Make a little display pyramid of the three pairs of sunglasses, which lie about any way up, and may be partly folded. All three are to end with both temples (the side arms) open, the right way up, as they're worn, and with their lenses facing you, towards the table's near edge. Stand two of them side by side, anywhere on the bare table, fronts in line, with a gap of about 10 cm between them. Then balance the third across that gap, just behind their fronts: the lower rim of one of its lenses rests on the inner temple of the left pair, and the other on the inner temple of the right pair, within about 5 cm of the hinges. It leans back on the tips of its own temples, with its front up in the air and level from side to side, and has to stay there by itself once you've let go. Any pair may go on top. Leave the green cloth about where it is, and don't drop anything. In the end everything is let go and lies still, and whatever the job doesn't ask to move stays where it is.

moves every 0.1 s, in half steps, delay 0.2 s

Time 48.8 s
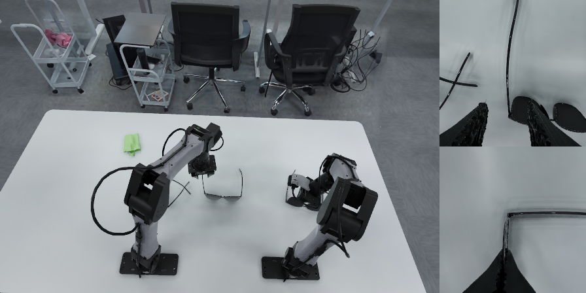C557 R583727330462592489533525591002 L489714351501600492599500514040

R500462504 L515502518511490485500
R500446504 L523502527517486478500
R498436516506506498500 L534500538524480469500
R492434523506512498500 L542492548530476461500
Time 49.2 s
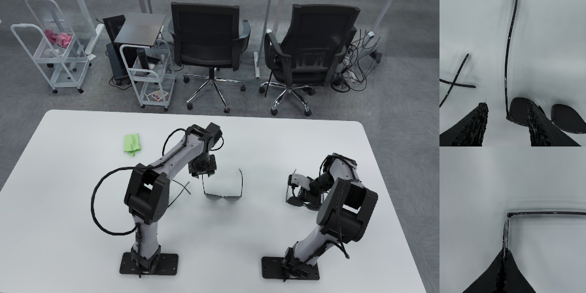C557 R583726330462592490533524591002 L489714352502600494599499516040

R482450541508524499500 L547484555534474455500
R477464558510534503500 L551478560535474452500
R472474577515542505500 L552470561536476449500
R475478596521548505500 L554464563535478448500
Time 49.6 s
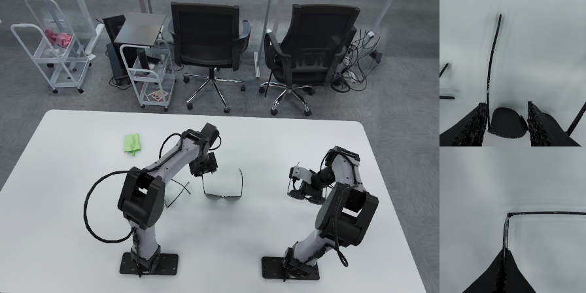C557 R582718335464593495539520590002 L493715355516599505595483526040

R484480586520540503500 L544466552529484459500
R483476595524540506500 L543458550529486459500
R481472602526542507500 L542454548530486456500
R484472592526534507500 L532458539528490461500
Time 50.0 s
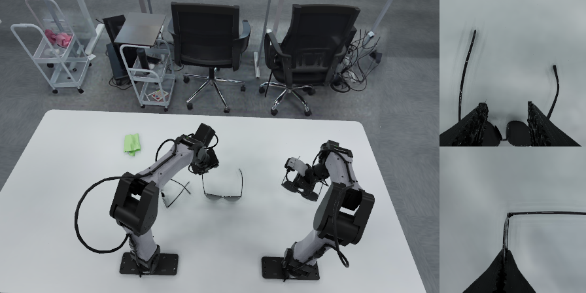C557 R577718343462592505555519581002 L498712361532593518587463533040

R477466597528536511500 L533448541529490459500
R473460603529538514500 L536440544532490455500
R476460593527532513500 L532444539529492459500
R469452598528532517500 L531436535530494456500
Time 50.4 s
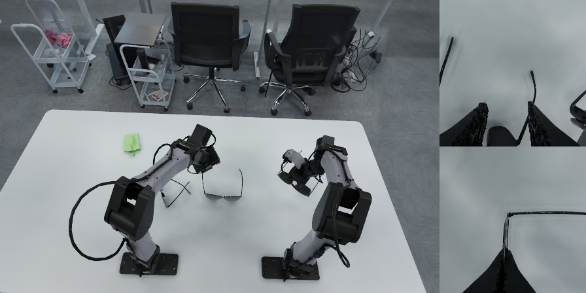C557 R573717352460590517568517571002 L501709364544585528579448534040

R466444601529534521500 L531426535531494454500
R470446595529530519500 L527430530531496458500
R462438596528530523500 L528422528532496455500
R458430598530530527500 L527414526536498454500
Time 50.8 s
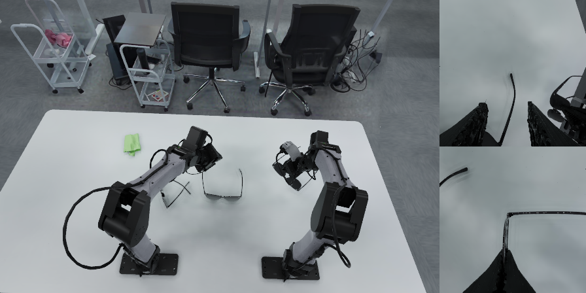C557 R567714361457586527577520561002 L504705367555575536567434534040

R463430592529526525500 L523420521533498457500
R453418593529526532500 L522406517536500454500
R443408597530526538500 L520394512540502448500
R429398598531526546500 L513384501542506443500
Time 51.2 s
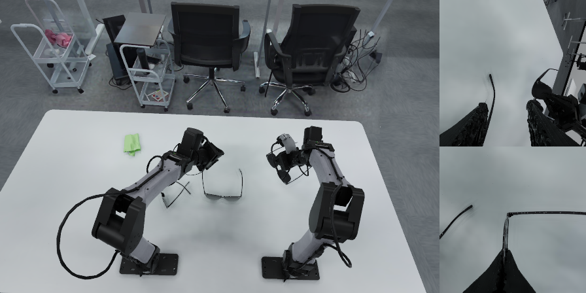C557 R560711369452580537582527550002 L506699368565562544555422530040

R420390598530524550500 L509374495546508441500
R421390589527520552500 L491372488549512443500
R421392578525518553500 L476372482551514444500
R442408566523512543500 L475392484545514455500
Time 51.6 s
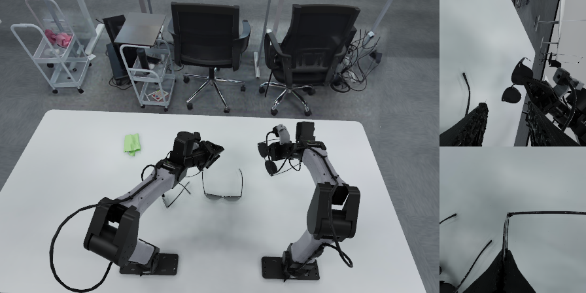C557 R547702379441566547581544539002 L506688367577539551534408520040

R446414553522508541500 L466400473546516463500
R446422544520506540500 L457408461548520469500
R444428539517504538500 L443416451549520470500
R439430530515500539500 L441424441551522476500
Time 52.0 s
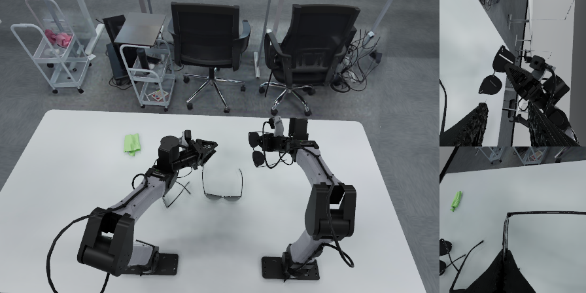C557 R539695384433554552574558535002 L500681365583521552518402510040

R439430526513498538500 L445432429554524483500
R440430523513496538500 L447440418555526487500
R457442521513498529500 L466446429548524492500
R452442514512494532500 L470458424547524499500
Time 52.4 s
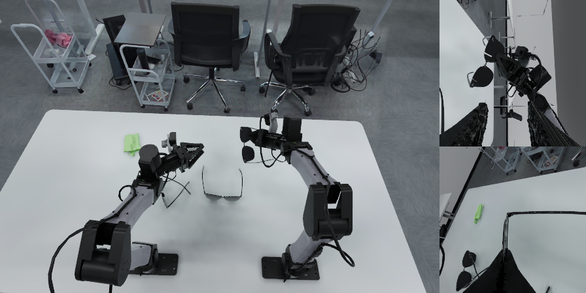C557 R530689385425542552563571533002 L488675360586505551508400497040

R443440509508492538500 L469468415546524503500
R445442508509492535500 L470478422543518505500
R437438499506488538500 L478484431537516507500
R433436494503486540500 L489486440533516509500
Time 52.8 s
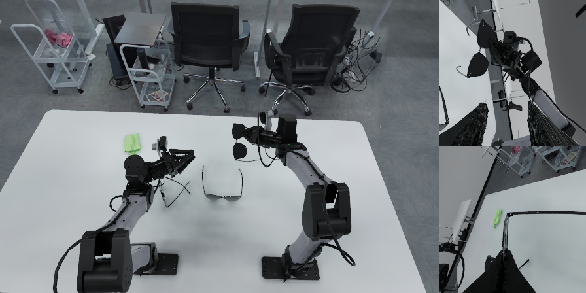C557 R522683385419532549550581531002 L481672352590496544504402483040

R449446496506488532500 L494488451528512506500
R444444488504484533500 L499490464524508506500
R443444481501480536500 L503492473519506504500
R453454484501484530500 L501492480519504504500
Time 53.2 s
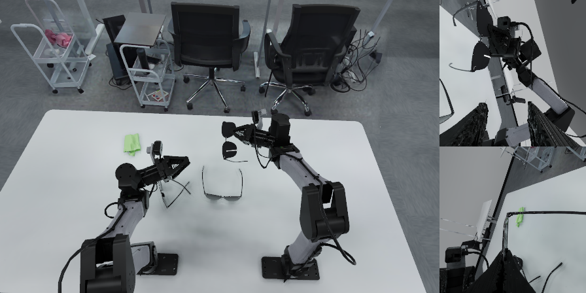C557 R512677382412520542534590529002 L479671346592494539505403474040

R452456476501480530500 L500494483516502502500
R456456474500482528500 L501496485516502502500
R458458474500480528500 L499498486513500501500
R470466484505486519500 L499498486513500501500
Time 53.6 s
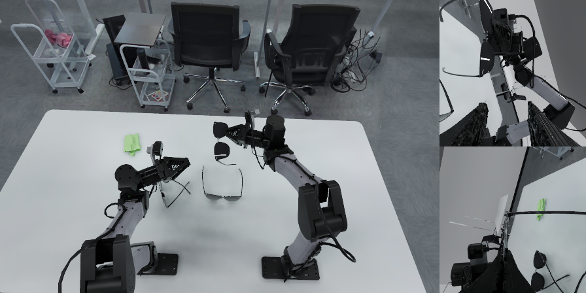C557 R504671376406509532516596523002 L479671344593494537505404472040

R477470485507488517500 L499498487511500502500
R482472488508490514500 L498498488513500501500
R480476486508490514500 L498498490514500503500
R480478486507492512500 L498498490514500503500
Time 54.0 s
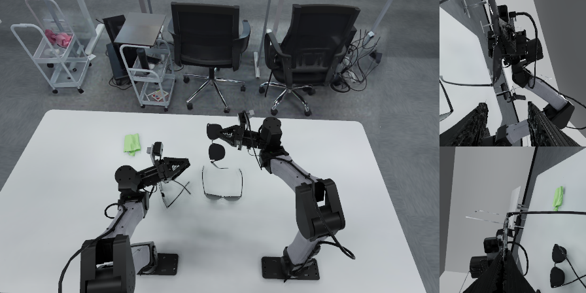C557 R500668373403503525508598518002 L479671344593493537505404472040

R483484489509494512500 L498500490511500502500
R487486494510496509500 L498500490511500502500
R490486497510496509500 L498500490511500502500
R490486497510496509500 L498500490511500502500
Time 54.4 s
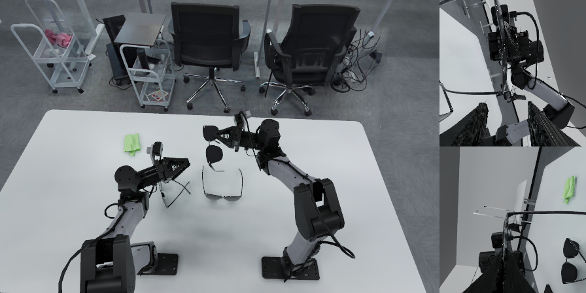C557 R496666369402499519502599514002 L479670344593493537504404471040

R490486495510496509500 L498500490511500502500
R490490497512496508500 L499498492511500502500
R494492500513498506500 L500496494510500503500
R498494505515502505500 L500496496507500502500
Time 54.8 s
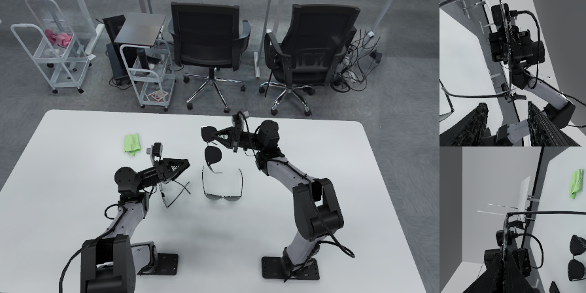C557 R495665368401498517500599512002 L479671343593493537505405470040

R498494507515502505500 L501496497
R498494507515504505500 L501496497
R499494509515504505500
R499494509515504505500
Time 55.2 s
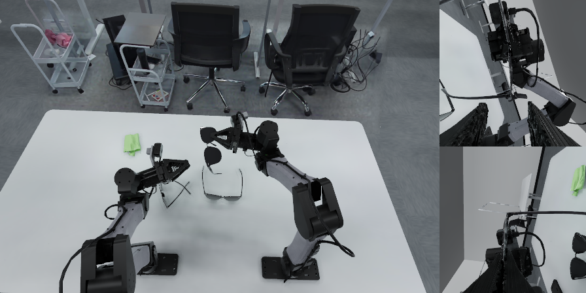C557 R495665367401497515499599512002 L479671343593493536505405469040

R497494510515504505500
R497494510515504505500 L501496497
R497494510514504503500
R499494509514504503500
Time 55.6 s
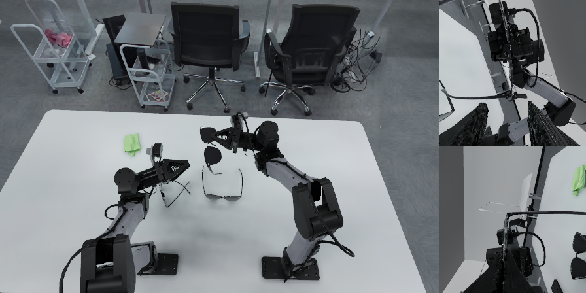C557 R495665367401497515498599512002 L479671343593493536505405469040

R500494511514504503500
R500494511514504503500
R500494511514504503500
R500494511514504503500
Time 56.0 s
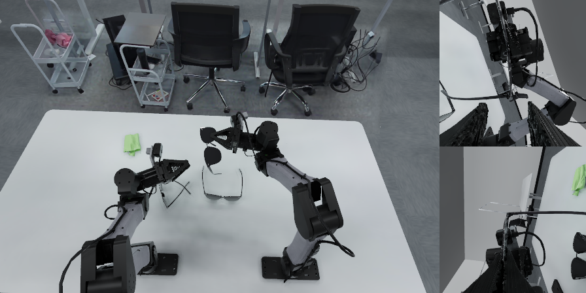C557 R495665367401497515498599512002 L479670342593493536505406467040

R500494511514504503500
R500494511514504503500
R499494509514504503500
R499494509514502503500
R500490504512502504500
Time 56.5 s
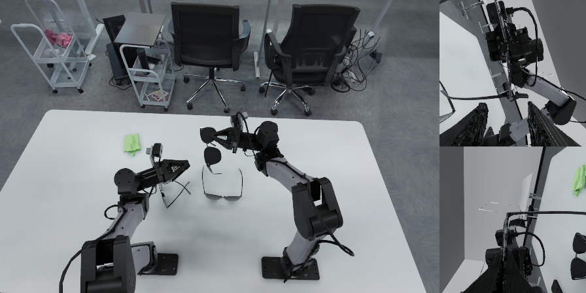C557 R495665367401496515498599512002 L479670342593493536505406466040

R500490504511502502500
R501490504510502503500
R501490504509502501500
R501490504509502501500
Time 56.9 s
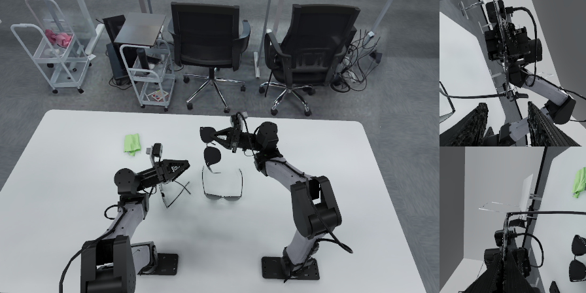C557 R495665367401496515498599514002 L479670342593493536505406466040

R501492504507502502500
R501492504507502502500
R500492504507502502500
R499492503507502502500 L511500511497498499500
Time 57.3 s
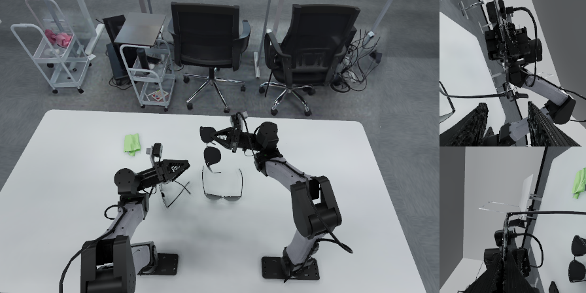C557 R495665367401496515498599515002 L479670342593493536506406466040

R501492504507502502500 L521502520496494500500
R501492504507502502500 L539500530496494500500
R500492504507502502500 L552498535494494500500
R501490504507502502500 L539494534496494501500
R501490504507502502500 L532494539496492501500
R501492504507502502500 L528498539494492502500
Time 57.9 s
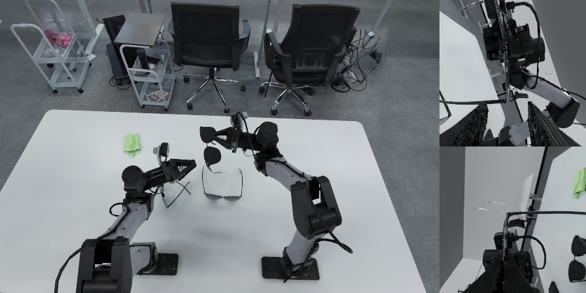C557 R495665367401496515498599515002 L485670343593492535505406466040

R501492504507502502500 L533500536493494503500
R499492503507502502500 L523502532493494503500
R501492504507502502500 L520502529494496500500
R501492504507502502500 L519502527494498500500
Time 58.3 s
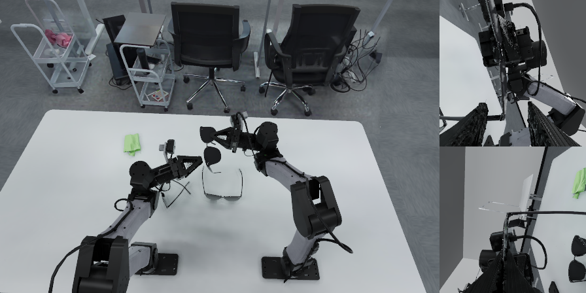C557 R495665367401496515498599515002 L490669346593493537506406466040

R501490504507502502500 L522500524
R501490504507502502500 L521492520
R501492504507502502500 L520492518501500502500
R501492504507502502500 L522492517501502502500
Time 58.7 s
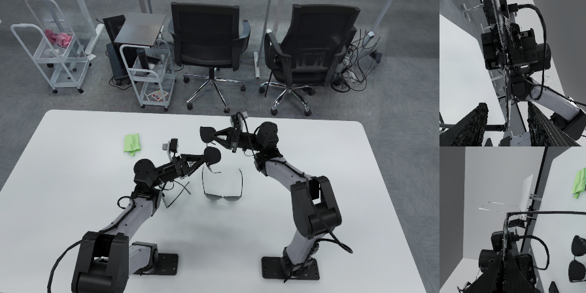C557 R495665367401496515498599515002 L492670348592493538507406467040

R501492504507502502500 L520496518
R500492504507502502500 L515498518
R500492504507502502500 L510498515
R501492504507502502500 L508498514
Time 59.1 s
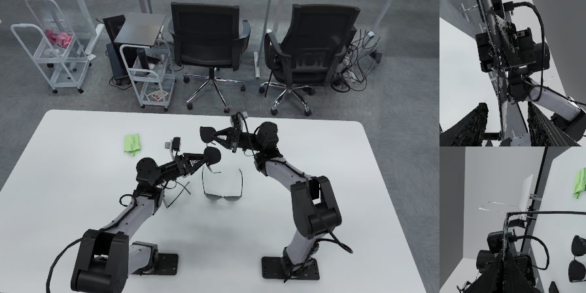C557 R495665367401496515498599515002 L494669348592493537507406466040

R501492504507502502500 L510498513
R500492504505502502500 L510498513
R501492504505502502500 L510498513
R500492504505502502500 L510498513
R500494504 L510498513
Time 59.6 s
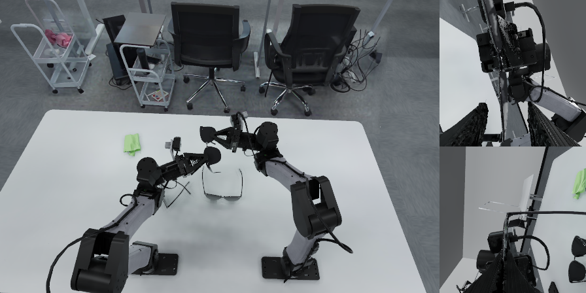C557 R495665367401495515498599516002 L494669348592493538507406466040

R501494504 L506500510
R501494504 L503502507
R500494504 L501502504
R501494504
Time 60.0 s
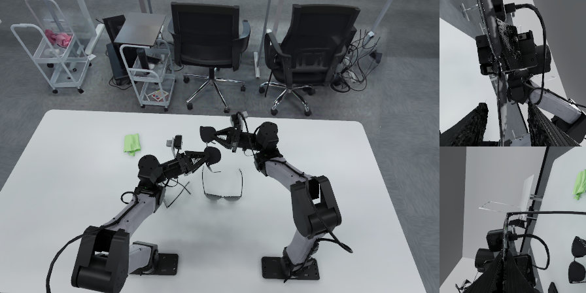C557 R495665367401495515497599516002 L495669349593494537507406466040

R501494504
R501494504
R501494502
R500494504
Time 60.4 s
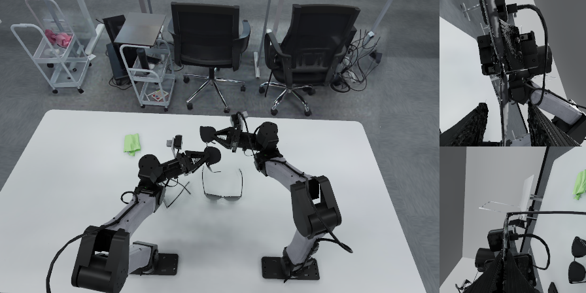C557 R495665367401495515497599517002 L495669350593494537507406467040

R500496504
R500496504
R501496504
R501496504
R501496504
R501496502
R501496502
R501496504
R500498504
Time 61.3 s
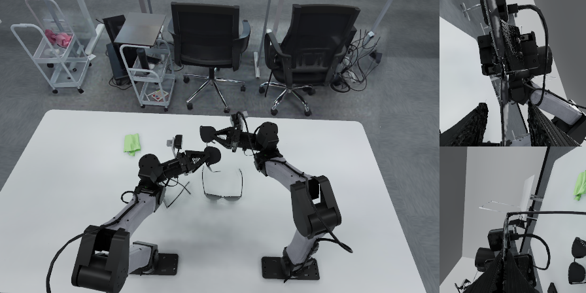C557 R495664367401494515497598517002 L495669350593494537507406467040

R500498504
R501498504 L499500498500500500494
R501498504 L500502500500500500494
R501496502 L499500498500500500488
R499498503 L499500498500500500488
R501496504 L499500498500500500488
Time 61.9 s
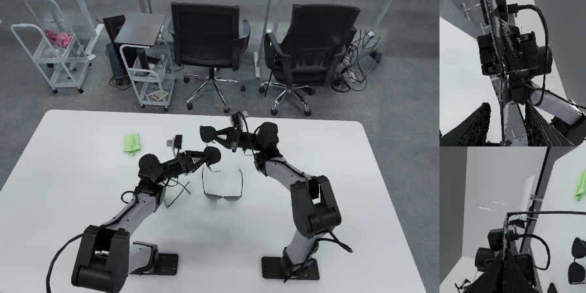C557 R495664367401494515497598518002 L495669350593494537507406467033

R501498504 L499500498500500500488
R501498502 L499500498502500499488
R501496502 L499500498502500499490
R501498502 L499500498502500499493
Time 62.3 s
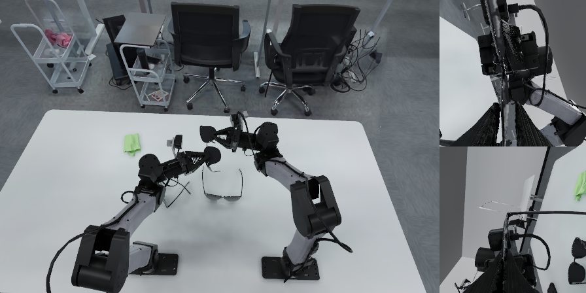C557 R495664367401494515497598518002 L495669350593494537507406467015

R501498504 L499500498502500499495
hold
L499496498
L499496498
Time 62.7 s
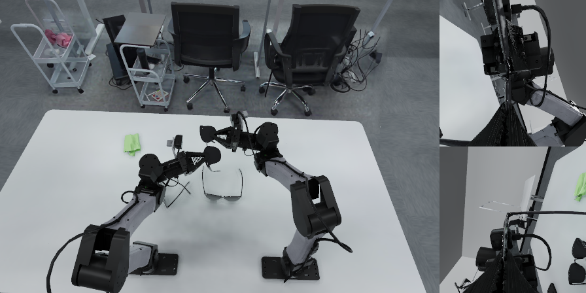C557 R495664367401494515497598518002 L495669350592495538507406468003

L501496497
L499496498
L499496498
R499500503500502500540 L499496498
R499500503500502500540 L499498498
R500500504500502500540 L499496498
R500500504500502500540 L499498498
R499500503500502500540
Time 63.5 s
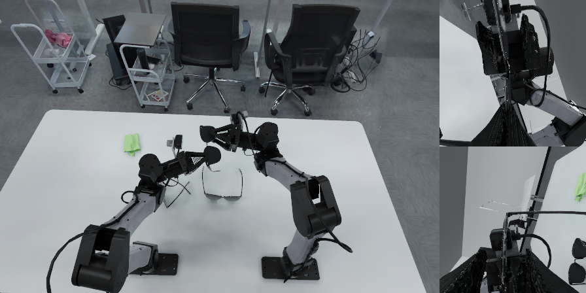C557 R495664367401494515497598518045 L495669350592494538507406468002

R499500503500502500525
R501500502500502500509
hold
hold
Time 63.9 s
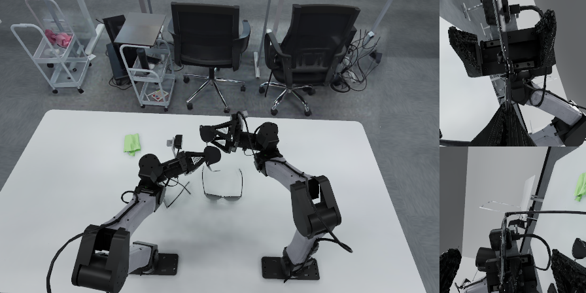C557 R495664367401494515497598518092 L495669350592494538507406467002

hold
hold
L501504497
L499504498
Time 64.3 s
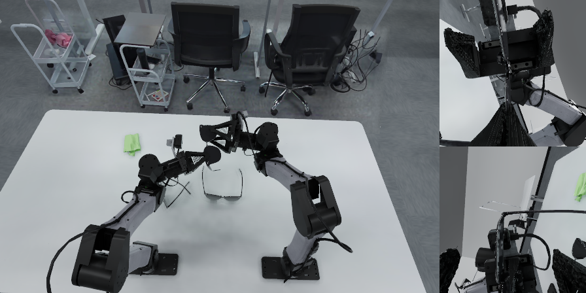C557 R495664367401494515497598518092 L495668350592493538507406466002

R501506504 L499504498
R501512504 L501504497
R502522506 L501504497
R504530509 L499504498
R497534508 L499504498
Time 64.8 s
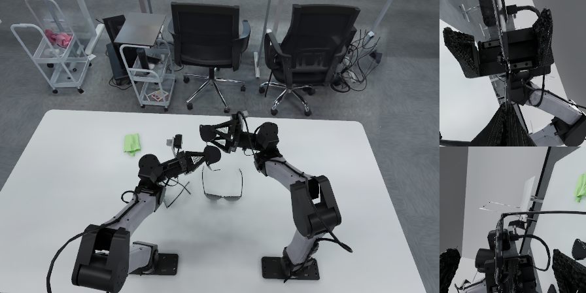C557 R495664368401494516497598518092 L495668350592493538507406466002

R487530505 L501504497
R471520498 L501504497
R457510493 L499504498
R451504495 L499504498
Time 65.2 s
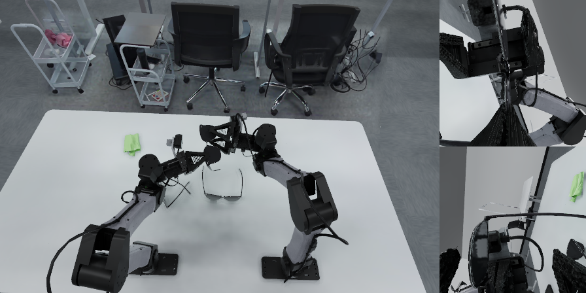C557 R494669369401495516497599517092 L495668350592493538507406466002

R455500505 L499504498
R469494525 L501504497
R482484537 L501504497
R490482534 L499504498
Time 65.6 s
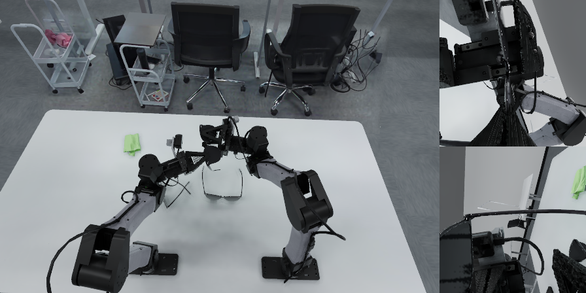C557 R487671368401495515497599516092 L495668350592493538507406466002

R492486529 L499504498
R495492526 L501504497
R496496523 L501504497
R496496523 L499504498
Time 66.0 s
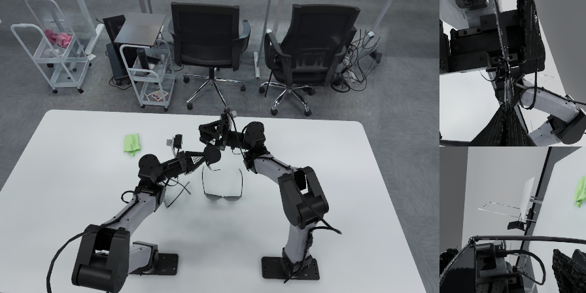C557 R485669372401493515496598519092 L495668350592493538507406466002

R496496523 L499504498
R497496520 L501504497
R496496519 L501504497
R498496516 L499504498
